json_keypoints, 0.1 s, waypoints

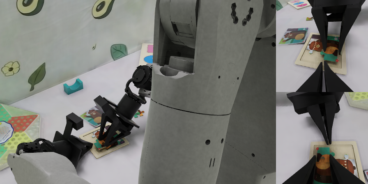R 367 160 25, 1 74 -68, 99 -8 -8, 28. L 382 206 17, 12 -89 -45, -99 -13 -1, 4. Camera -329 611 823, 61 -51 -61, -64 -77 0
{"right": {"points": [366.0, 71.6, 105.7, 343.3, 162.1, 26.5, 390.8, 158.2, 22.8]}, "left": {"points": [368.1, 312.6, 71.3, 370.7, 204.9, 17.2, 394.1, 207.9, 17.5]}}

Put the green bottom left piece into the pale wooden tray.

{"right": {"points": [364.2, 73.4, 104.8, 343.1, 163.9, 25.8, 387.1, 160.3, 22.3]}, "left": {"points": [367.0, 312.2, 70.2, 369.7, 204.7, 15.6, 392.4, 207.7, 15.6]}}
